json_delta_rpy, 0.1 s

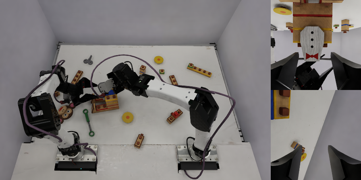R 354 86 204, 59 50 -64, 56 32 77, 53. L 282 225 151, 12 -68 -73, 98 20 -2, 68. Camera -167 21 965, 49 -1 -87, 0 -100 1

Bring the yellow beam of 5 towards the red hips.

{"right": {"position": {"x": 11.7, "y": -8.1, "z": -4.3}, "rotation": {"roll": 0.0, "pitch": 1.6, "yaw": -0.7}, "grip": 0.58}, "left": {"position": {"x": -0.1, "y": 0.8, "z": 1.6}}}
